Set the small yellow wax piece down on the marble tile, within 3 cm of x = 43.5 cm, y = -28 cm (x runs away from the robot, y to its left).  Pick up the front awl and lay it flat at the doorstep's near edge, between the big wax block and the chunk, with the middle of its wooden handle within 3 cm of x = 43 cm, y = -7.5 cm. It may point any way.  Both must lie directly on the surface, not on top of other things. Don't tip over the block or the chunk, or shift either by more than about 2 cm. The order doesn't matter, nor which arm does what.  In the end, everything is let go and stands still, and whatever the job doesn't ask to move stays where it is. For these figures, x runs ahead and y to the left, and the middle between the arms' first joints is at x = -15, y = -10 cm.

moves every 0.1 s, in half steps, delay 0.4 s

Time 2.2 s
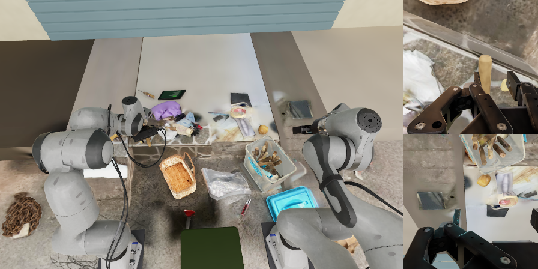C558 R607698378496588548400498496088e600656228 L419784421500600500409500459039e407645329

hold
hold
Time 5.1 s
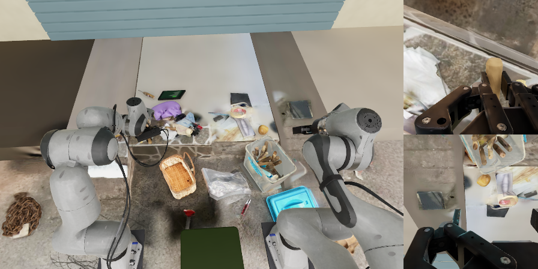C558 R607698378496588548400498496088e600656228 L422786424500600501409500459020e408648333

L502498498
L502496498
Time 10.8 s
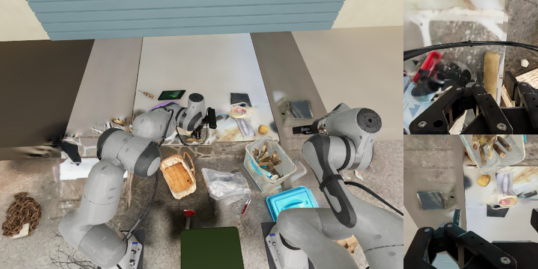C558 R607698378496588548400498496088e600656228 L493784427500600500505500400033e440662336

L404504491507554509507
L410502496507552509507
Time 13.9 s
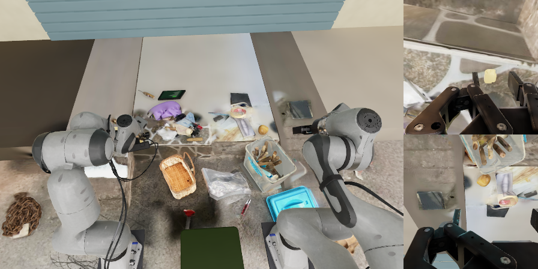C558 R607698378496588548400498496088e600656228 L408791424494596527402500478043e406646331

L500500500500500500470
L500500500500500500480
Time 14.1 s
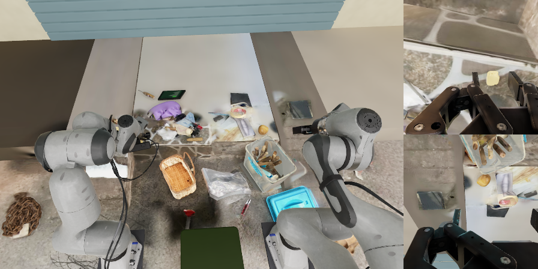C558 R607698378496588548400498496088e600656228 L409792424494596527403500478041e407647332

L500500500500500500486
L500500500500500500486
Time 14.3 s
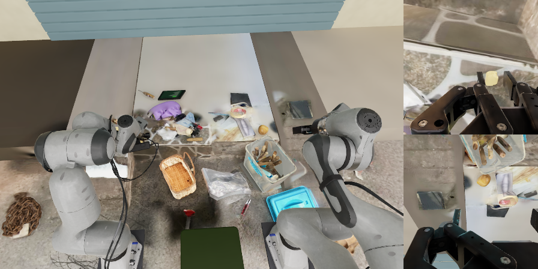C558 R607698378496588548400498496088e600656228 L408792424494596527403500478026e406647332

L500500500500500500486
hold
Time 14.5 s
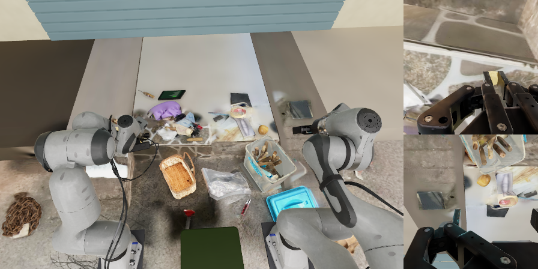C558 R607698378496588548400498496088e600656228 L408792424494596527403500478014e406647332

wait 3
L500488500
L500476500
L500464498
L498460496
L500464496
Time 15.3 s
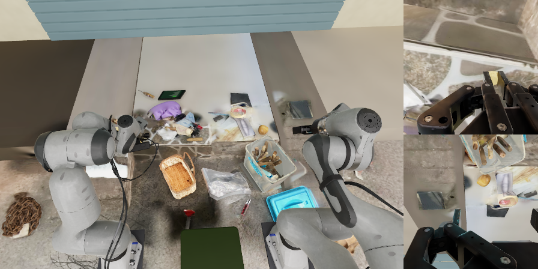C558 R607698378496588548400498496088e600656228 L408792424494596527403500478014e406647332

L500470498
L500486496
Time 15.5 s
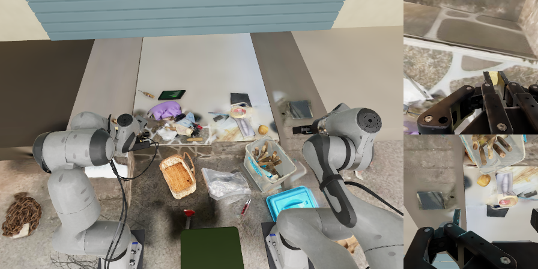C558 R607698378496588548400498496088e600656228 L408789424494596527403500478014e406646330

L500496496
hold
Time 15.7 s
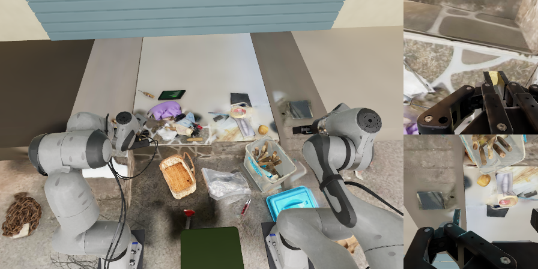C558 R607698378496588548400498496088e600656228 L408785424494596527403500478014e406644327

hold
hold
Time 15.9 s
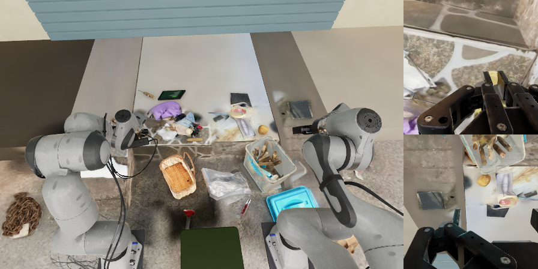C558 R607698378496588548400498496088e600656228 L408782424494596527403500478014e405642326

L514490501
L528480502
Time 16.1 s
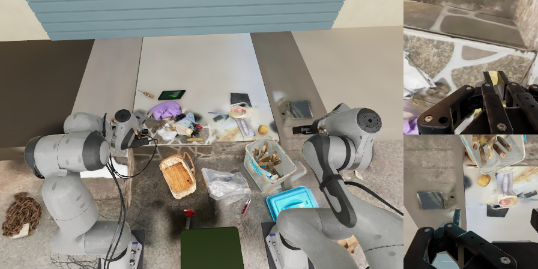C558 R607698378496588548400498496088e600656228 L408782424494596527403500478014e405642325

L552470502498502500490
L568468503496504500490
L594472505496506498490
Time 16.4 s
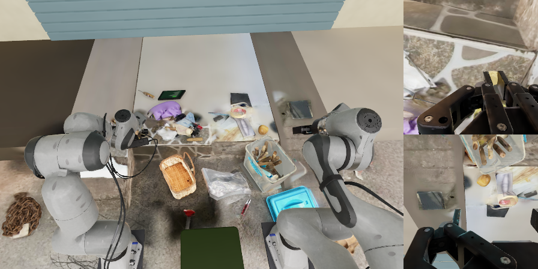C558 R607698378496588548400498496088e600656228 L409782424494596527403500478014e406642325

L610478506496506498490
L622490505494508498490
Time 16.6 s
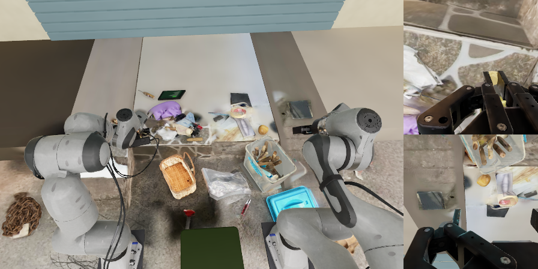C558 R607698378496588548400498496088e600656228 L412779424494596527402500478014e407641324

L622496509494510500490
L621502513494510498490
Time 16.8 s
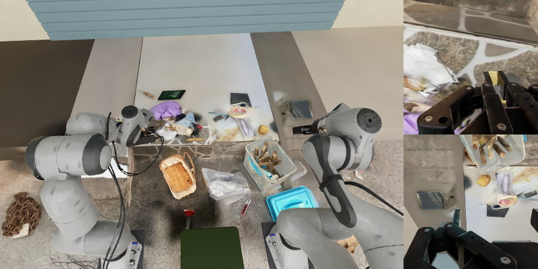C558 R607698378496588548400498496088e600656228 L421776425495596526402501481014e409640322

L624502511494510498490
L624502509492512497490
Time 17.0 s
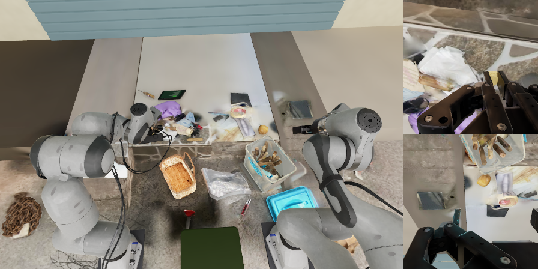C558 R607698378496588548400498496088e600656228 L433774425497597525401501484014e412640322

L624502509492512497490
L624502511494512498490
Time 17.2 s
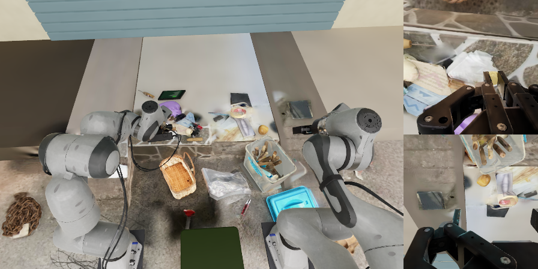C558 R607698378496588548400498496088e600656228 L447773426499597523401502488014e415642324

L624502511494512498490
L624500511494510498490
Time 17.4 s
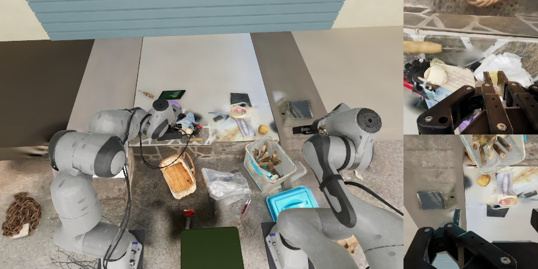C558 R607698378496588548400498496088e600656228 L460774427501598521400503493014e419644326

L623500513492510497490
L622502511494510498490
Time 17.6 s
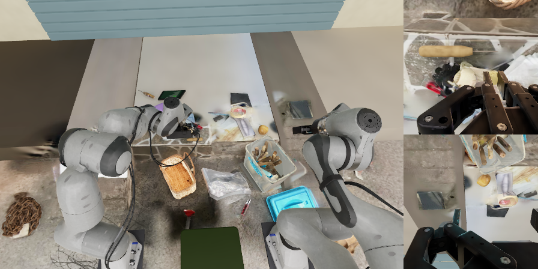C558 R607698378496588548400498496088e600656228 L474774427503598519400504498014e423647329

L624502511494510500490
L616502510496508500490
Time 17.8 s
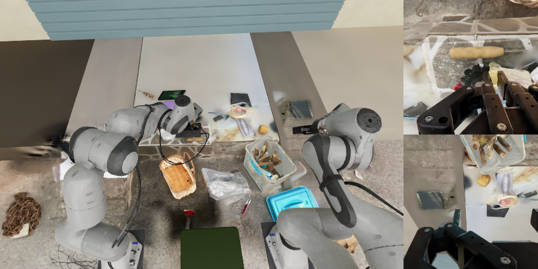C558 R607698378496588548400498496088e600656228 L487774428505598517400505502014e427651332

L611500512496506500490
L597504511
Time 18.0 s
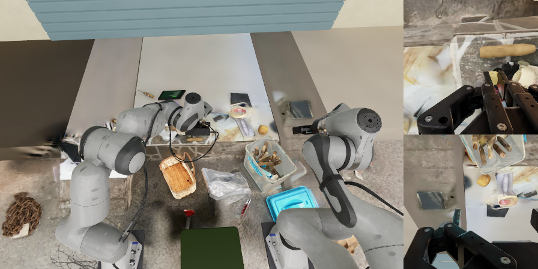C558 R607698378496588548400498496088e600656228 L500774429507599514400506506014e432656335

L589510510498502500490
L572528507
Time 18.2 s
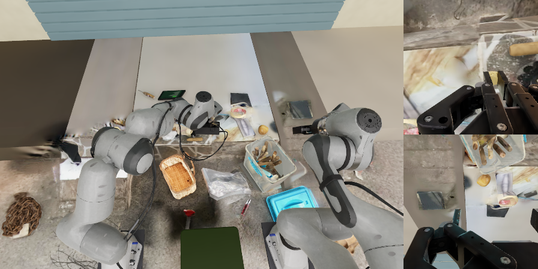C558 R607698378496588548400498496088e600656228 L513774430508599512401507510014e437662338

L556544508
L531552508
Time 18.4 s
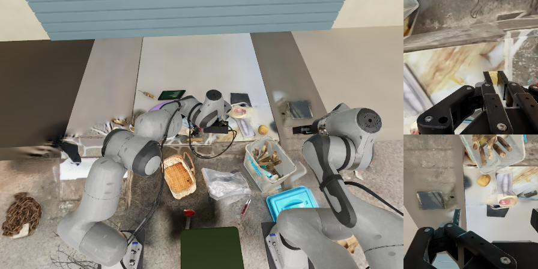C558 R607698378496588548400498496088e600656228 L525774431509599511401508512014e443669340

L518550505
L504540502
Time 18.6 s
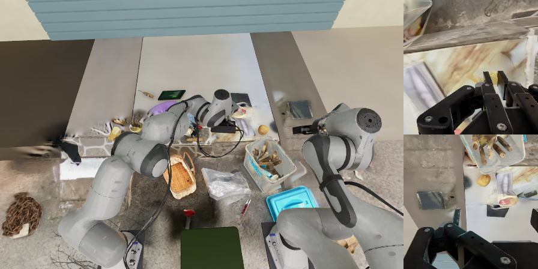C558 R607698378496588548400498496088e600656228 L534776431510599510401509513014e447676341

L502534502
L502524502
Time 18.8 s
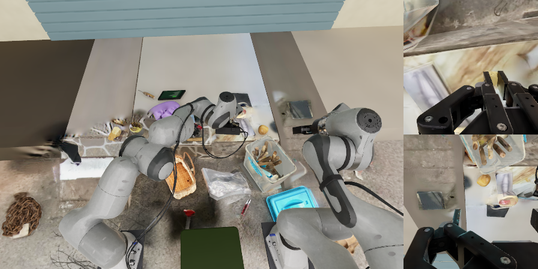C558 R607698378496588548400498496088e600656228 L539781431510599510401509513014e451683342

L502518502
L500508502
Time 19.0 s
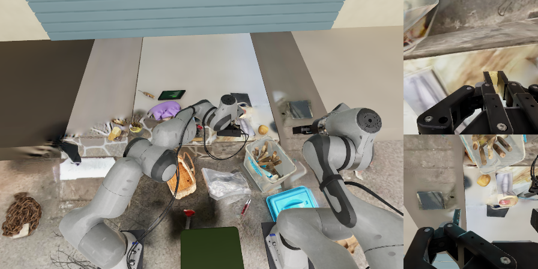C558 R607698378496588548400498496088e600656228 L540786432510599510401508513014e453688343

hold
hold
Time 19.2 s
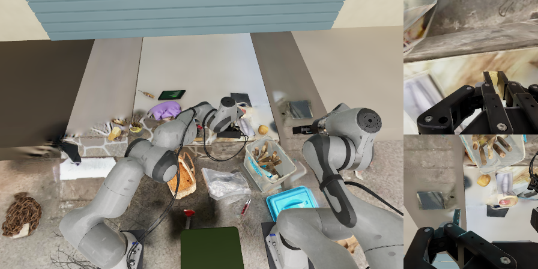C558 R607698378496588548400498496088e600656228 L540789432510599510401509513014e453690343

hold
hold
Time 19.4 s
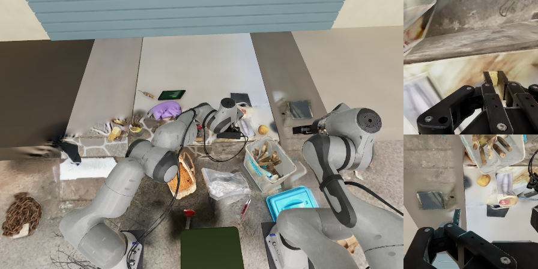C558 R607698378496588548400498496088e600656228 L540791432510599510401509513014e453691343

L500500500500500502520
L500500500500500502520
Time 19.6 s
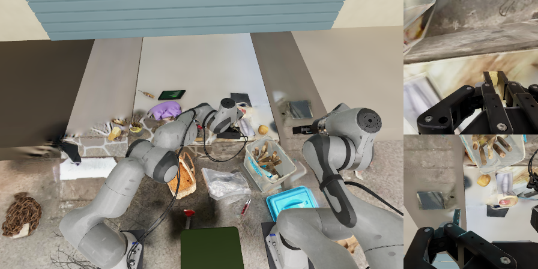C558 R607698378496588548400498496088e600656228 L540791432510599510401508513014e453691343

L500500500500500500520
L500500500500500500512
hold
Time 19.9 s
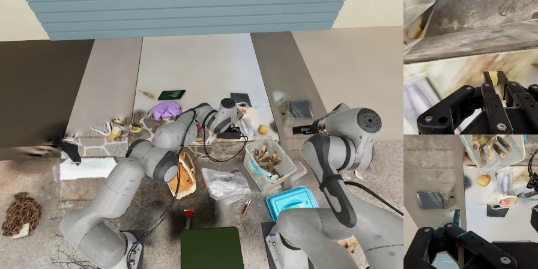C558 R607698378496588548400498496088e600656228 L540791432509599510401508513014e454691343

hold
hold
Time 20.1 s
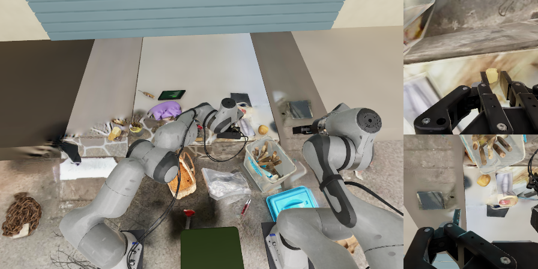C558 R607698378496588548400498496088e600656228 L540791432509599510401508513026e454691343

hold
hold
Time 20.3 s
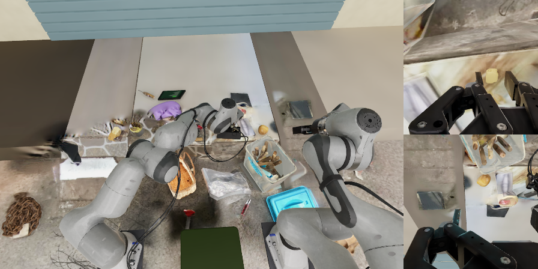C558 R607698378496588548400498496088e600656228 L540791432509599511401508513034e454691343

hold
hold
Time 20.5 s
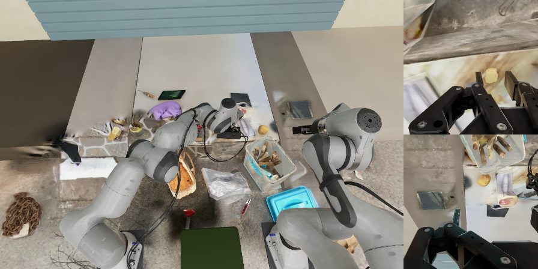C558 R607698378496588548400498496088e600656228 L540791432509599510401508513034e454691343

hold
L502484500
L500468500
L500444498
L498432496
L499434490
L499440486
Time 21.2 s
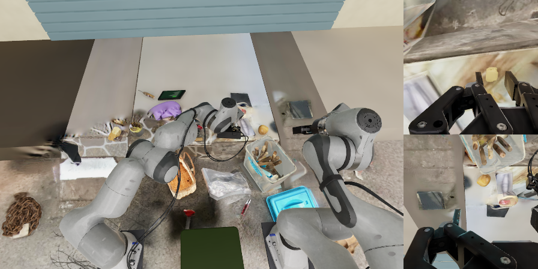C558 R607698378496588548400498496088e600656228 L540789432509599511401508513034e454690343

L499454482
L499460480
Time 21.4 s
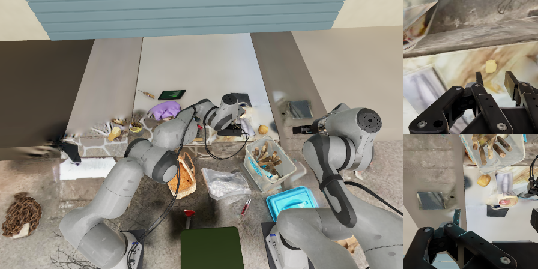C558 R607698378496588548400498496088e600656228 L540782432509599511401507513034e453687342

L499470482
L499476484
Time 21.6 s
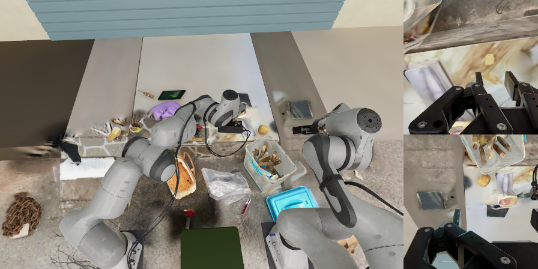C558 R607698378496588548400498496088e600656228 L540775431509599511401507513034e452683341

L501490492
hold
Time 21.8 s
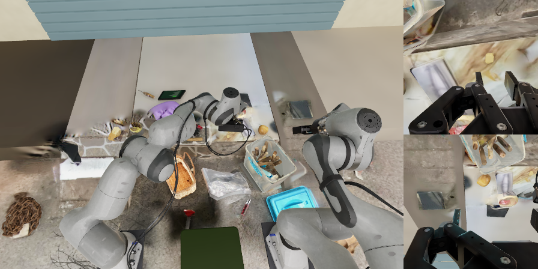C558 R607698378496588548400498496088e600656228 L540770430509599511401507513034e451679340

L500504500
hold
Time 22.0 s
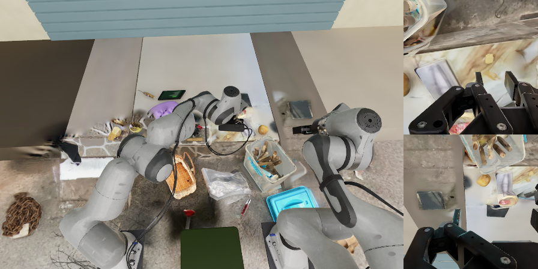C558 R607698378496588548400498496088e600656228 L540767428509599511401507513034e451676339

hold
hold
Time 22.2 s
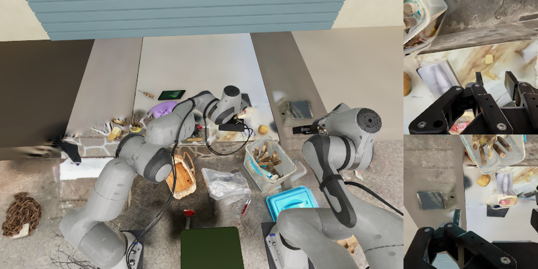C558 R607698378496588548400498496088e600656228 L540766427509599510401507513034e450675338

hold
hold
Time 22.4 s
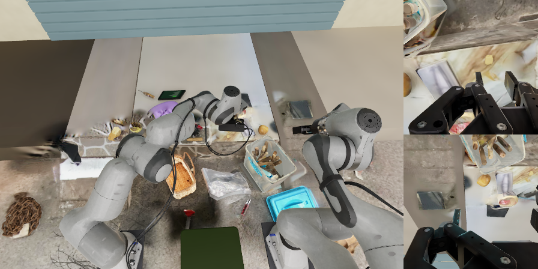C558 R607698378496588548400498496088e600656228 L540766427509599510401507513034e451675338

hold
hold
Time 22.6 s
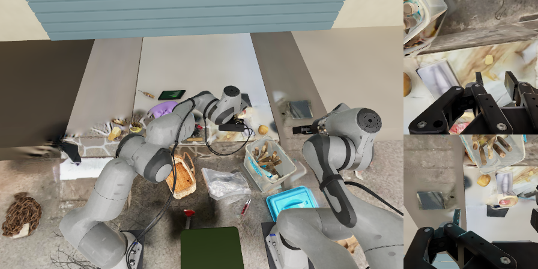C558 R607698378496588548400498496088e600656228 L540766427509599510401507513034e450675338

hold
hold
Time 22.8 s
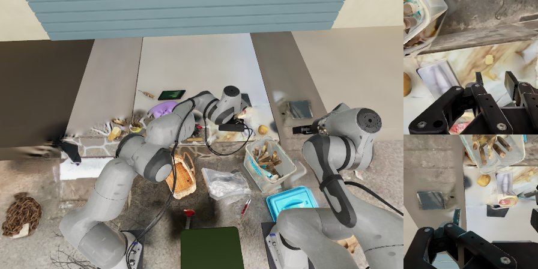C558 R607698378496588548400498496088e600656228 L540766427509599510401508513034e450675338

hold
hold
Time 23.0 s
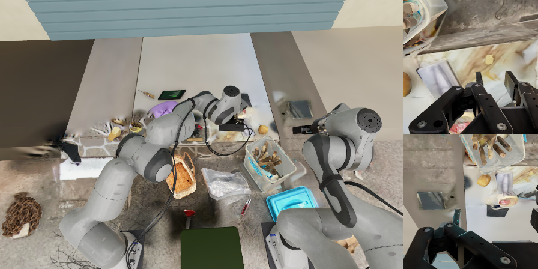C558 R607698378496588548400498496088e600656228 L540766427509599510401508513034e450675338

hold
hold
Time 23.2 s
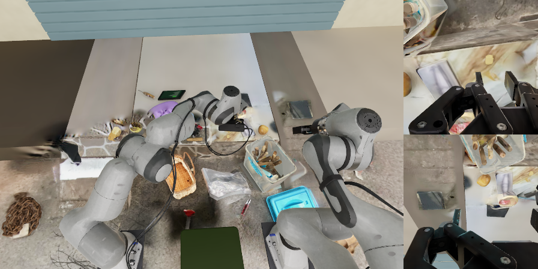C558 R607698378496588548400498496088e600656228 L540766427509599510401508513034e450675338

done
